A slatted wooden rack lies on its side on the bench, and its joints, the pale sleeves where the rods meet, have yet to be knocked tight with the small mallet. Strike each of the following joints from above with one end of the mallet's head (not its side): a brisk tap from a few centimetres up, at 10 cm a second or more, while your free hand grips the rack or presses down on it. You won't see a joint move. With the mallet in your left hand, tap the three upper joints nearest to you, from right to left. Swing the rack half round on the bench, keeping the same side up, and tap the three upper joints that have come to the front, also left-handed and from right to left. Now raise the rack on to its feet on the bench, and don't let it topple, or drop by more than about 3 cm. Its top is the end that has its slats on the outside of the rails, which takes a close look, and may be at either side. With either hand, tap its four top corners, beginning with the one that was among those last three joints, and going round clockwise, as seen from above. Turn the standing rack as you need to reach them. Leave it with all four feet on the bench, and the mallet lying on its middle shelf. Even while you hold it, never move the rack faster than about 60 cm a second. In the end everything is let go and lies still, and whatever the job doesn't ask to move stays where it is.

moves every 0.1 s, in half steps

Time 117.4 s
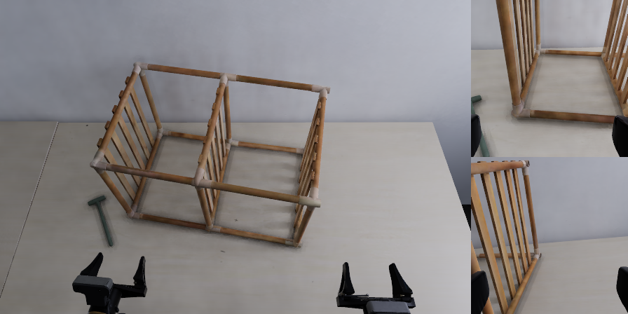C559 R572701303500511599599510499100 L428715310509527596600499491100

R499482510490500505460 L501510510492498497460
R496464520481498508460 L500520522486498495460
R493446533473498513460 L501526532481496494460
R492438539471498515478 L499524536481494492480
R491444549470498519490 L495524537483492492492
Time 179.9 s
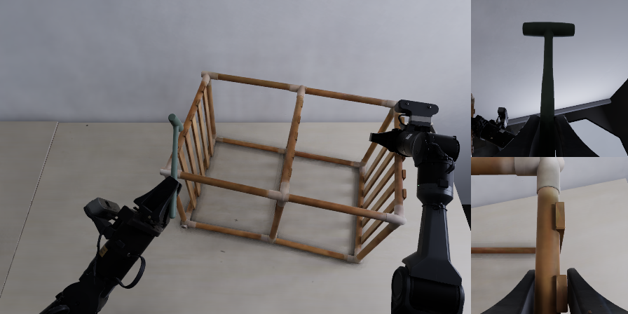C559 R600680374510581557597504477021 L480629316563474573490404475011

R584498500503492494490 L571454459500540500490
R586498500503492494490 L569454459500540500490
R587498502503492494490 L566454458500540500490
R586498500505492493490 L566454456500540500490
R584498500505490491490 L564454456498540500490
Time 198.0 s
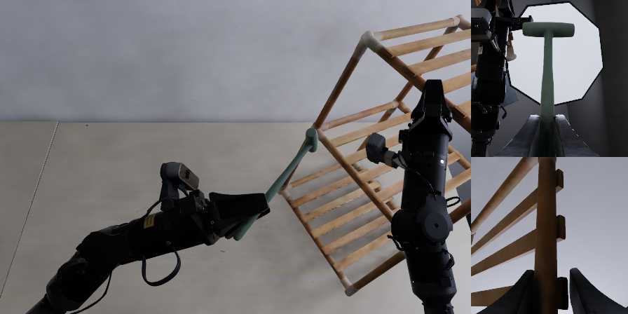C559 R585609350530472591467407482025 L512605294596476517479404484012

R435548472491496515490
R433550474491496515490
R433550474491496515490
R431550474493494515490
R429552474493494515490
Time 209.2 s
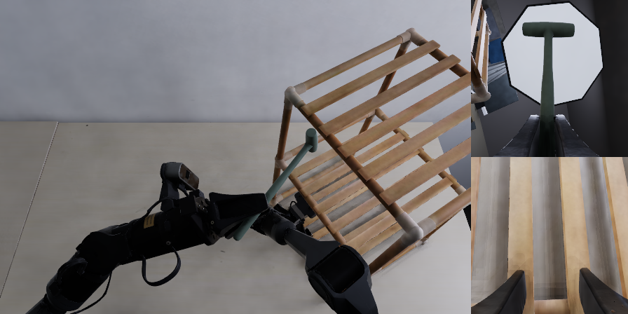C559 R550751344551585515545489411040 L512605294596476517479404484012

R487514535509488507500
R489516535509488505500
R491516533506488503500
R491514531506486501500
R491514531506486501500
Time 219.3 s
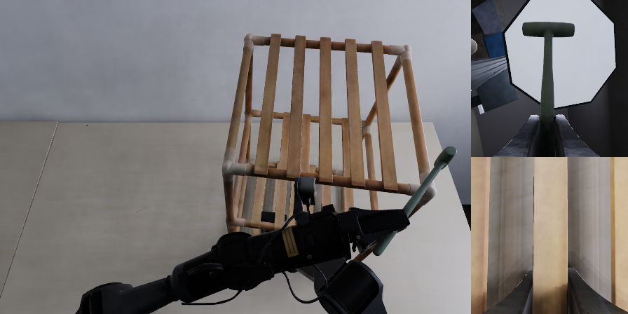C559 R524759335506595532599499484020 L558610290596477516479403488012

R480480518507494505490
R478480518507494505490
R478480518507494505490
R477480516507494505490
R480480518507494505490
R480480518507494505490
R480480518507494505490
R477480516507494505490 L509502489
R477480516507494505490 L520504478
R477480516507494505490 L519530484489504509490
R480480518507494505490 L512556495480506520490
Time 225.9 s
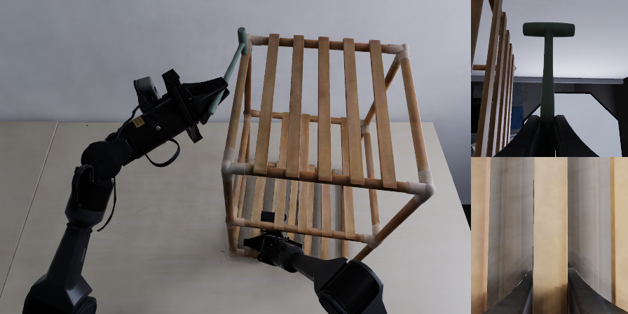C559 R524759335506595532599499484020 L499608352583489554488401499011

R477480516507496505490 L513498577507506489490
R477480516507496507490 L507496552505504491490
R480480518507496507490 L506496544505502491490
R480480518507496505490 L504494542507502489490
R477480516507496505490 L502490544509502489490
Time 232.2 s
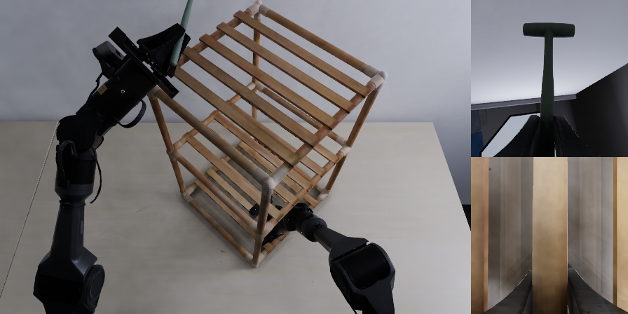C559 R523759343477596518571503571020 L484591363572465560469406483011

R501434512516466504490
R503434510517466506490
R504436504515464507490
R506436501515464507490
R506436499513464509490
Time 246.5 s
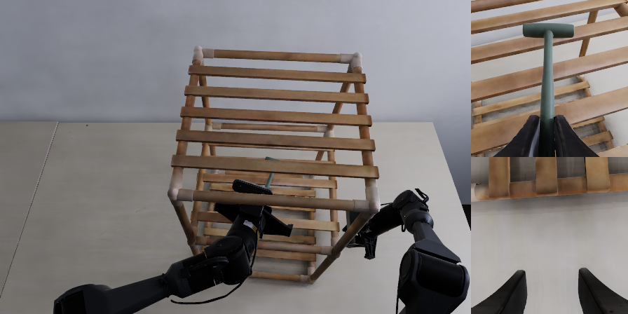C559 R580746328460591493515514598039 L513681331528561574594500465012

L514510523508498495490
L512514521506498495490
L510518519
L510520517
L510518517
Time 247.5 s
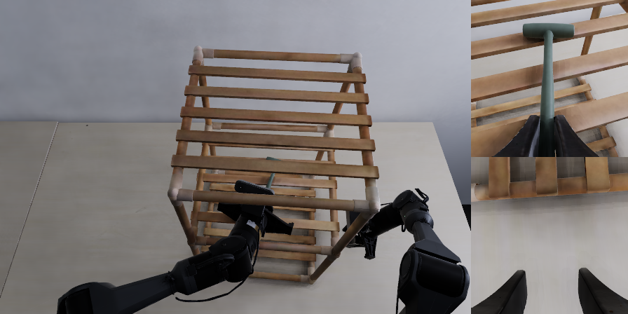C559 R580746328460591493515514598039 L514686334528560575594499465012

L507502511
L507502511
L505500512
L505500508
L503498506
hold
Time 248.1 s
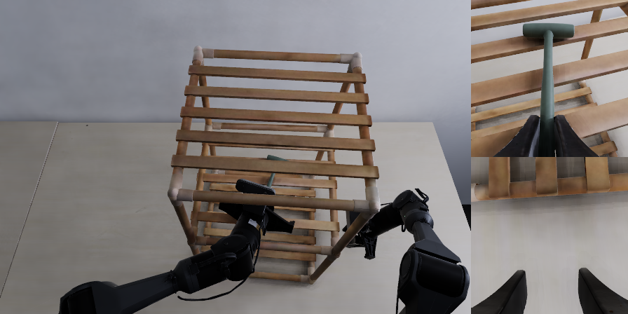C559 R580746328460591493515514598039 L515686335528559576594499465012

hold
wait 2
L500498500500500500520
L500498500500500500520
L500498500500500500515
hold
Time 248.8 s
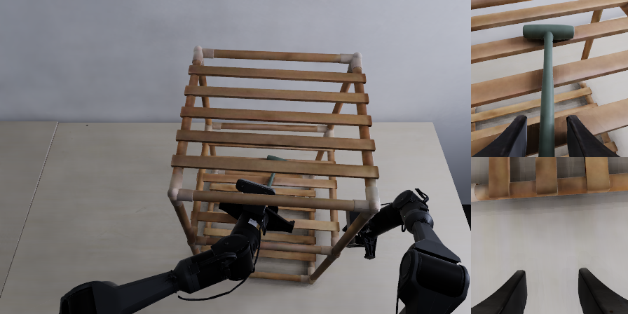C559 R580746328460591493515514598039 L515686335528559576594499465030

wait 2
L494486478498504498500
L486470459496506496500
L478472438489510493500
L472484420485514491500
L470500414485518489500
L472508412485518487500
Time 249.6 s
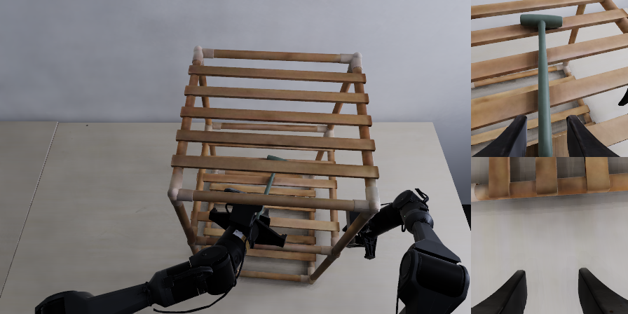C559 R580746328460591493515514598039 L511681324538561570591490459030

L476502412491518487500
L478494412495516486500
L470494416497512490500
L462494421499508494500
L456500434502502500500
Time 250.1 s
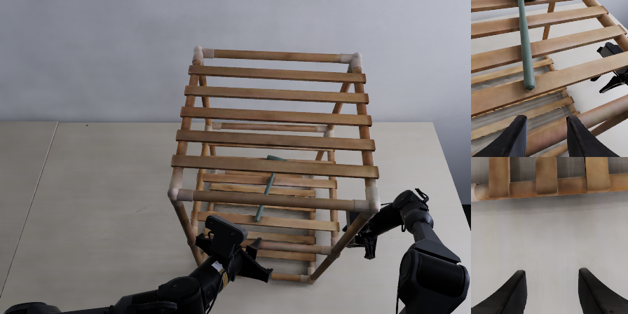C559 R580746328460591493515514598039 L506680308549559564585483451030

L451504446505498506500
L452506460505496506500
L466506475503496506500
L468506483502494504500
L468506485505494506500
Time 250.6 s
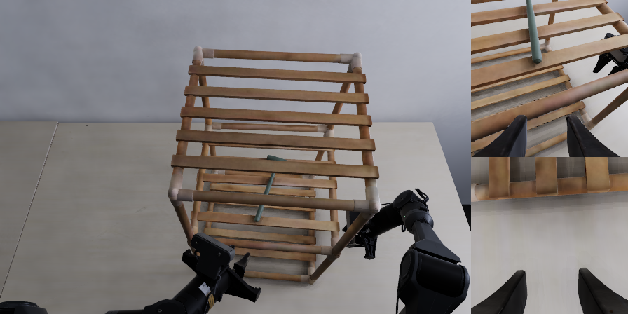C559 R580746328460591493515514598039 L500680301547558566586486451030

L466506485505494506500
L469506489505494506500
L471506491502496504500
L473506490502496504500
L473506490502496504500
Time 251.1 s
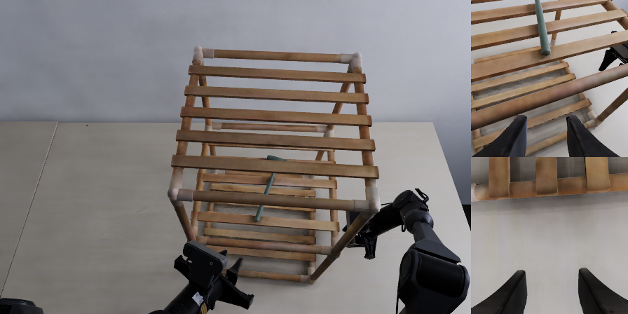C559 R580746328460591493515514598039 L496680298545557568587488452030

L475504490502496504500
L479506494
L484506498
L488506499
L488506499
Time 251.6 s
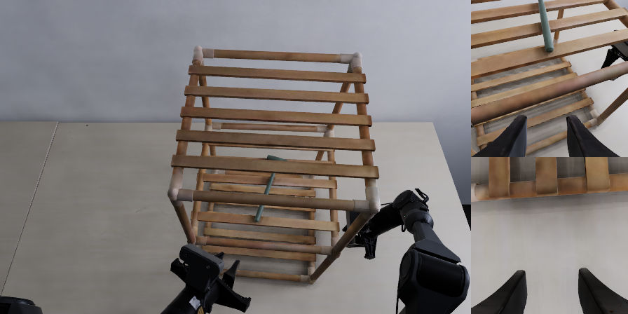C559 R580746328460591493515514598039 L495680298545557569587489452030

L488506499
L490504501
L494502501
hold
hold
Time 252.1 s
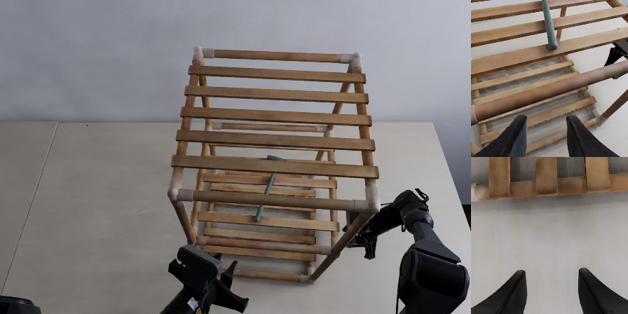C559 R580746328460591493515514598039 L494680297544557569588490453030

hold
hold
hold
hold
hold
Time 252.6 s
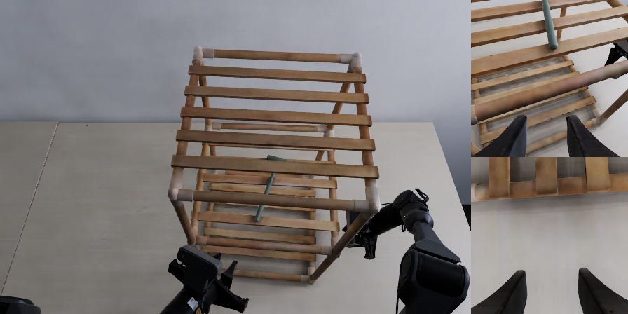C559 R580746328460591493515514598039 L494680297544557569588490453030

hold
hold
hold
hold
hold
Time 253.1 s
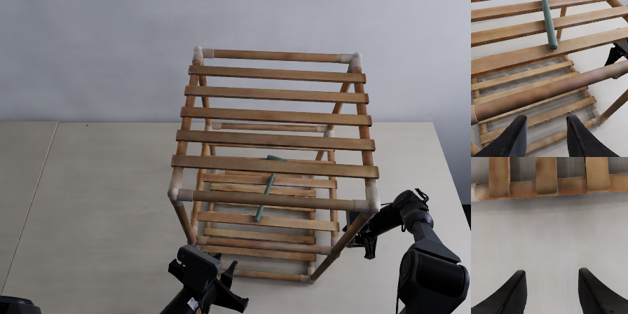C559 R580746328460591493515514598039 L494680297544557569588490453030

done
